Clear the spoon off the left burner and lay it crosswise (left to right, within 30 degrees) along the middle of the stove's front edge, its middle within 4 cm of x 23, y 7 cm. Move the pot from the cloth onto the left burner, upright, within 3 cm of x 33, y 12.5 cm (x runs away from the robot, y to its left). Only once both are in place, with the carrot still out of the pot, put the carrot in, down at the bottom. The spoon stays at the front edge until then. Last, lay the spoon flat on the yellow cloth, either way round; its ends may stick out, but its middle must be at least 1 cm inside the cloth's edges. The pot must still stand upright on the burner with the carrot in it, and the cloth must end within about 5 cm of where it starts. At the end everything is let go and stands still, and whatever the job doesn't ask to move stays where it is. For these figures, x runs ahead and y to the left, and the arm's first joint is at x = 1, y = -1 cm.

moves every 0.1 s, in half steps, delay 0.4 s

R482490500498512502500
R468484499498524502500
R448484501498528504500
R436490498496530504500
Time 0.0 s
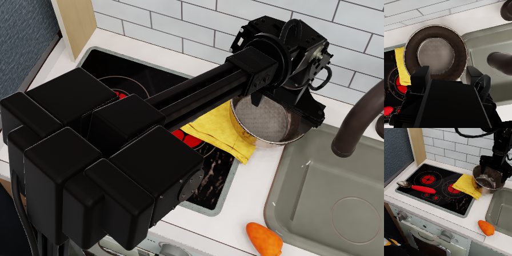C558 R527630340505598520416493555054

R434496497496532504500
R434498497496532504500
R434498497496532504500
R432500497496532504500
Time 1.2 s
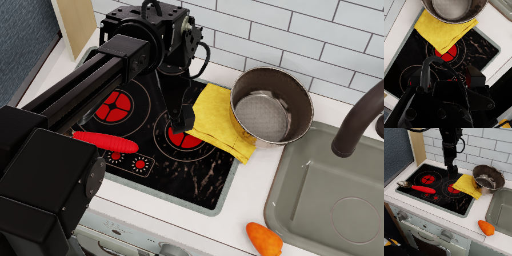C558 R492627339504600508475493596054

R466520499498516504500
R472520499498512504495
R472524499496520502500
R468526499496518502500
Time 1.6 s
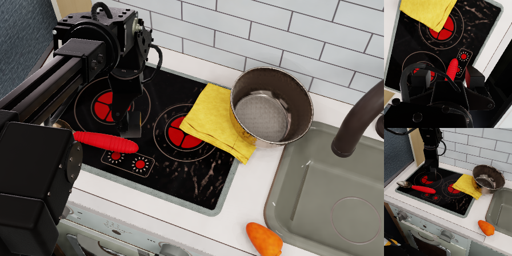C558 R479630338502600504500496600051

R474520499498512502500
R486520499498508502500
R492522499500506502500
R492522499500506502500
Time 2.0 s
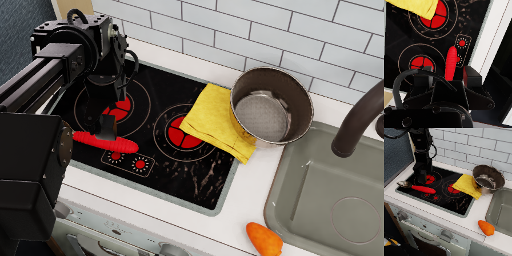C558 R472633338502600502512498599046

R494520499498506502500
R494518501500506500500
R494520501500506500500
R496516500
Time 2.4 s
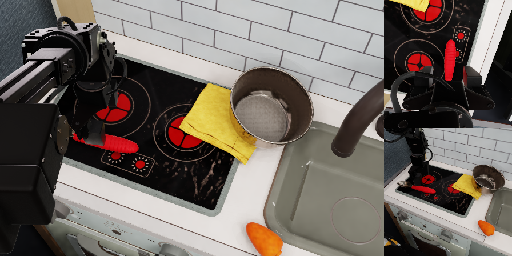C558 R469636338502600501517498599046

R498510500
R500508500
R502506500
R502506500
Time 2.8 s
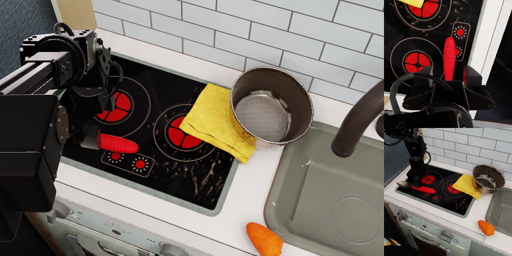C558 R468639338501600501519499598046

R502506500
R502504500
hold
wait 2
R500516500
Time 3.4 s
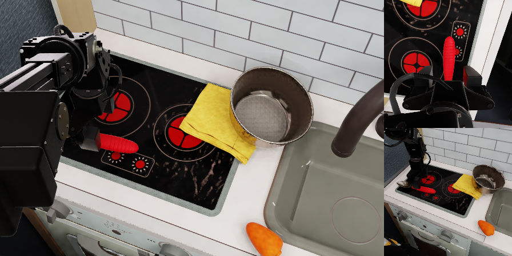C558 R468639338501600501519499598046

R500530500
R500536496
R500534496498502502500
R498528498
R500524498
R500514498498498500460
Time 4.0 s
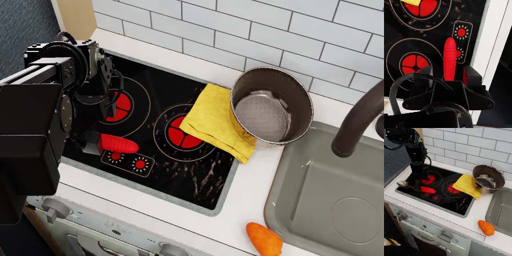C558 R468643338501600502520498598046

R500504498498498500460
R500500500500500500469
R500500500500500500482
R500500500500498500482
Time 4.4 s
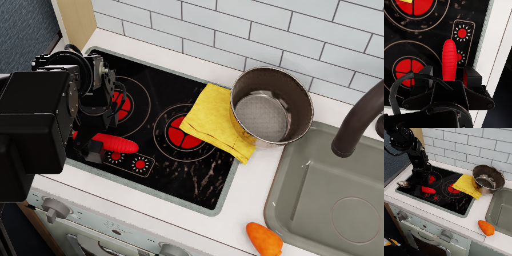C558 R468649338501600501521499598039

R500500500500498500482
R500484500
R500470500
R500458500
R502448504
R501466506
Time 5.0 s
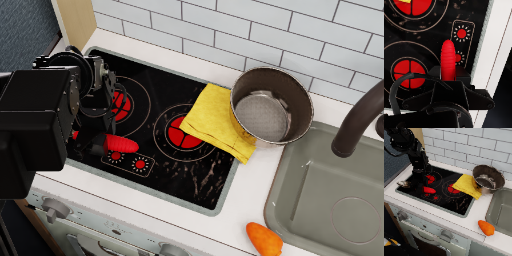C558 R468649338501600500521500598019

R501482508
R501492506
R501492506
R501492506
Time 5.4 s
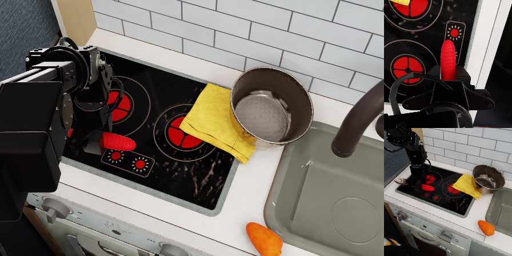C558 R467643336500600498521502598019

R501492506
R502494504
R502496502
hold
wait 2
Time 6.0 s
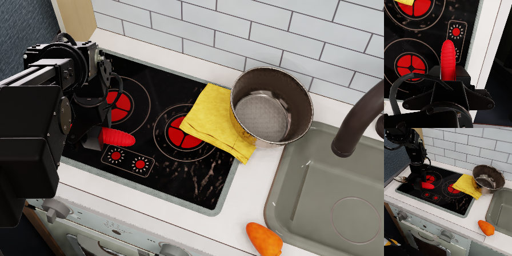C558 R467642337500600499521501598019

hold
R518502482500502500490
R538506464500506500490
R551508453500508500490
R549508451498508500490
R540506458498506500490
R531506469
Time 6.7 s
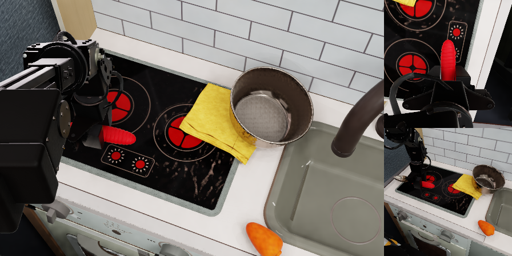C558 R469641336500600500521500598019

R522516478500506500490
R516522483
R512524485
R508522485
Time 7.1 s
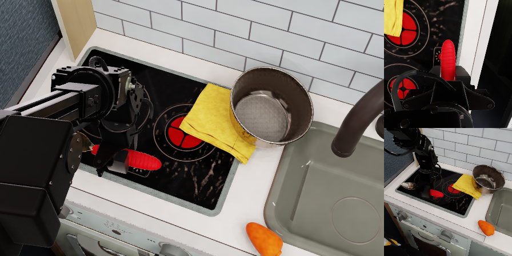C558 R477642328500600499525501597019

R508520485
R505514488
R503516490
R503520492
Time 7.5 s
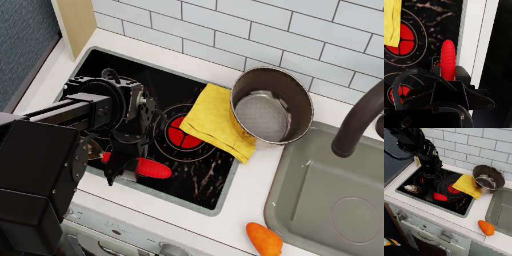C558 R480644326501600502526498596019

R503522490
R501516490
R501510490498500502515
R501508492498500500515
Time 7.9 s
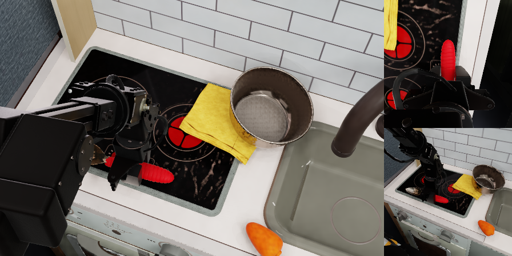C558 R481646326501600502526498596019

R501508492498502500512
R501506492
R501506492
R501506494
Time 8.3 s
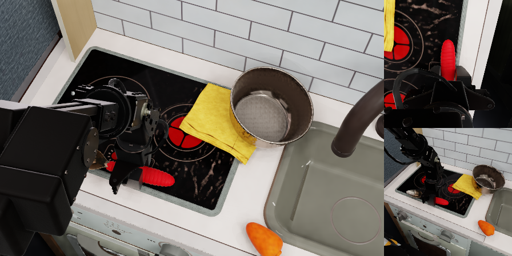C558 R481648326501600501526498597026

R502504496
hold
hold
hold
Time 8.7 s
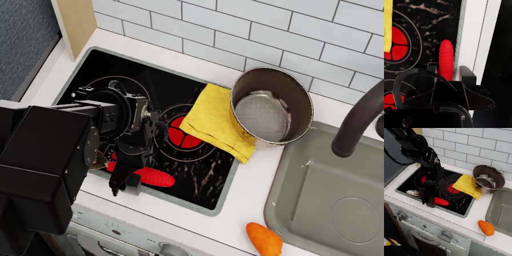C558 R481649325501600501526499597033

hold
R500478502504502502500
R502456502506504505500
R524432504511506507500
R545416513517508508500
R563428516520512506500
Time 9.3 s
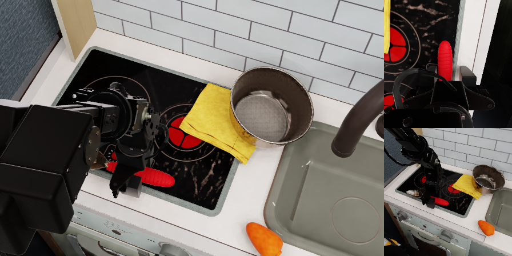C558 R481649325501600500526499596033

R568446521520510504500
R565458515514508505500
R567472515512508505500
R575484516514508505500
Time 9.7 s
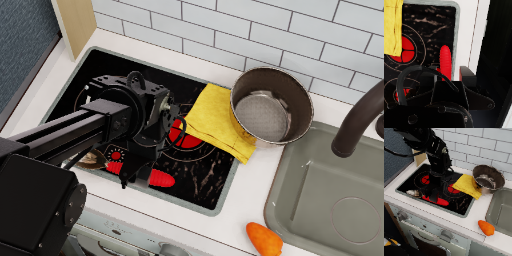C558 R486638324495600505530496595033

R573492515511510507500
R569496513509508507505
R559496510510506505505
R549498509508506505500
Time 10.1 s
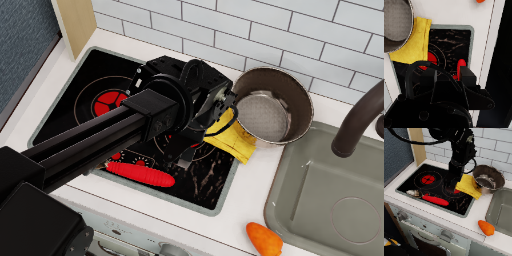C558 R499630327492598516535488593033

R539498508506504505500
R533496507506502503500
R521496506
R513500507
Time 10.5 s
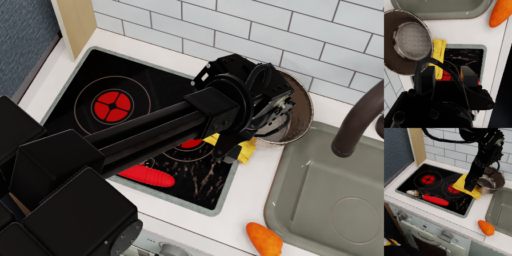C558 R511630329489597523540484590037

R511504509502502502500
R513506511
R513506509504500500500
R513506509
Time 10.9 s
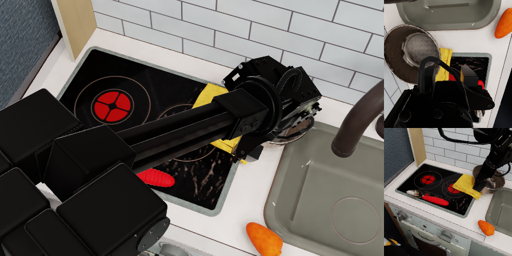C558 R516630330488596525542482589037

R513506507
R511504507504502500500
R507498507
R504496504
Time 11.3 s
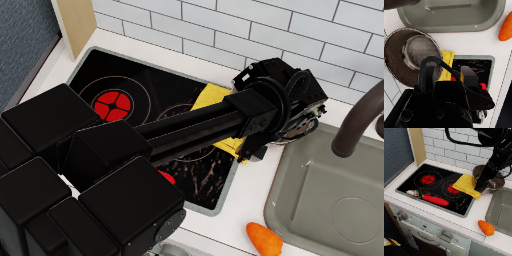C558 R518632331486596525542483589037

R504494504
R505494507
R503496506
R504496504
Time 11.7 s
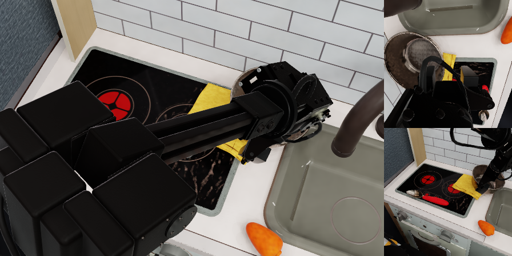C558 R519634331485595526543483588037

hold
hold
hold
hold
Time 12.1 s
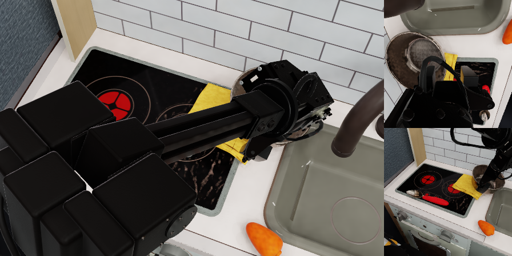C558 R519633332485595527543482588037

R498514504
R495528508
R493534509
R491534509
R491530507
R487524507
R487514505498496500463
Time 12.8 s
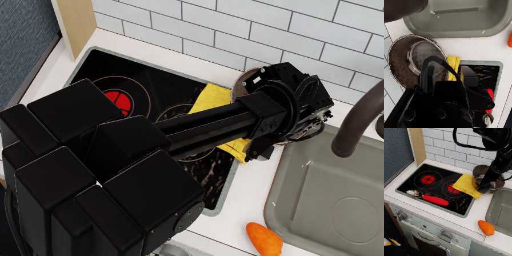C558 R520635333487595529544480587037

R488508503498496500463
R490504501498496500477
R492504501498498502495
R492506497
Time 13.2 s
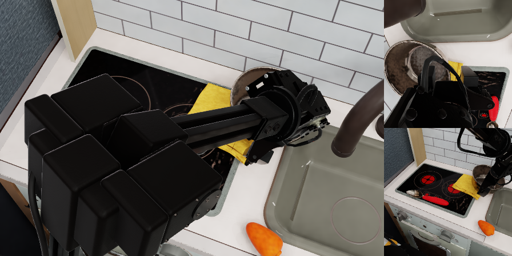C558 R521640334488595529545479587030

R494504497
R494504497
R496490498
R498472498
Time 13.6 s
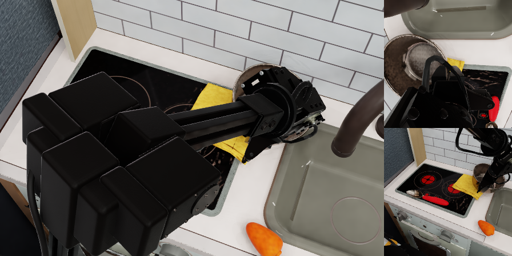C558 R520640335487595530542478588005

R498458500
R502452502
R504462504
R507474507505498494496
R506486505
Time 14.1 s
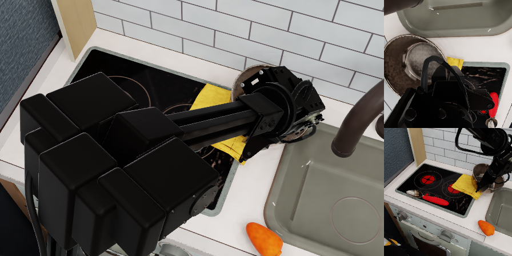C558 R519639335484595528544482588005

R506486505
R506486505
R506488505
R504490504
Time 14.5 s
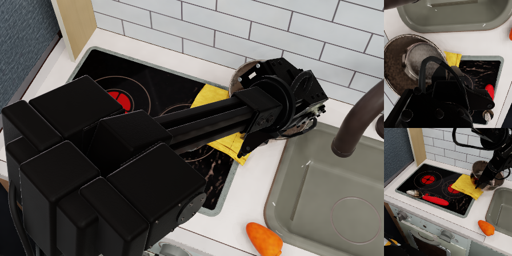C558 R518635334483595527544483588005

R502494502
hold
hold
hold
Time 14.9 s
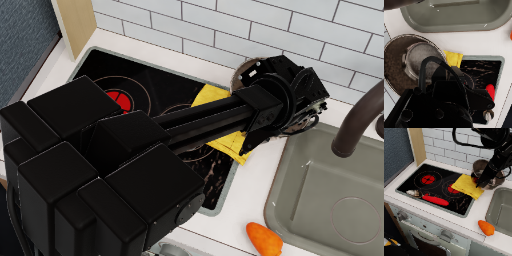C558 R518634335484595527544482588005

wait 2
R470500503498500496496
R441502506499500492496
R451502505499498494496
R445504505496496496496
R435506504497500494496
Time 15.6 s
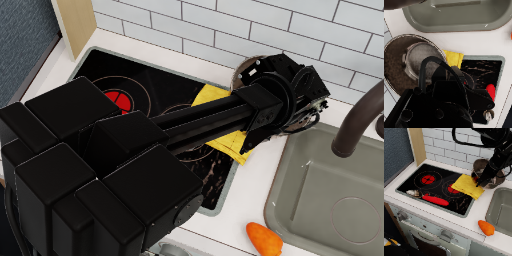C558 R518634335486595528544481588005

R421506504497496494496
R419506508497494492496
R421504508497496492496
R419506506497496492496
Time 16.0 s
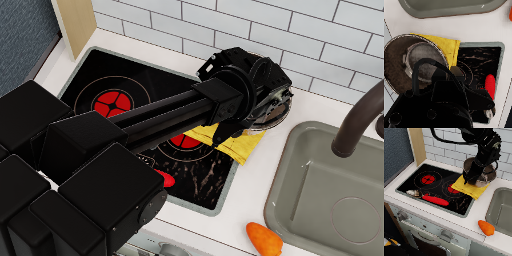C558 R509633336491596526545480587005

R419506506497496492496
R419506504495496491496
R419506504495494491496
R419506506497494492496
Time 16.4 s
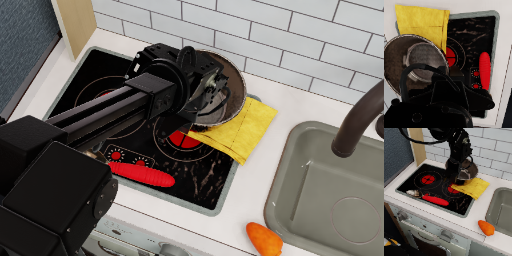C558 R494634337496597524543480588005

R423506504497494494496
R434508501497494494496
R450508501496494496496
R464518498
